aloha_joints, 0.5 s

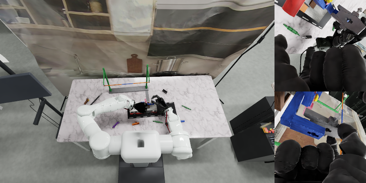R joints -92 -73 83 -77 4 -41 18, 449 -122 204, -3 91 41, -100 -5 4, 19, tips 5 -147 196, -6 -162 186, -12 -132 120, 20 -127 119, 24 -145 107. L joints 19 -52 11 -91 84 -21 39, 359 -58 162, -4 -30 -95, -5 -95 30, 48, tips -25 128 213, -16 181 199, -15 134 118, 3 130 110, 11 131 104. Camera -185 2 1382, 52 1 -85, -2 -100 -2
[0.330, -0.911, 0.198, -1.592, 1.471, -0.372, 0.676, 0.50, -0.025, 0.128, 0.213, -0.016, 0.181, 0.199, -0.015, 0.134, 0.118, 0.003, 0.130, 0.110, 0.011, 0.131, 0.104, -1.603, -1.273, 1.451, -1.339, 0.064, -0.724, 0.307, 0.20, 0.005, -0.147, 0.196, -0.006, -0.162, 0.186, -0.012, -0.132, 0.120, 0.020, -0.127, 0.119, 0.024, -0.145, 0.107]

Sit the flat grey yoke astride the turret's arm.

[0.330, -0.911, 0.198, -1.592, 1.471, -0.373, 0.676, 0.52, -0.025, 0.128, 0.213, -0.016, 0.180, 0.199, -0.015, 0.134, 0.118, 0.003, 0.130, 0.109, 0.011, 0.131, 0.104, -1.586, -1.249, 1.438, -1.326, 0.112, -0.702, 0.360, 0.00, 0.005, -0.147, 0.196, -0.006, -0.162, 0.186, -0.012, -0.132, 0.120, 0.020, -0.127, 0.119, 0.024, -0.145, 0.107]
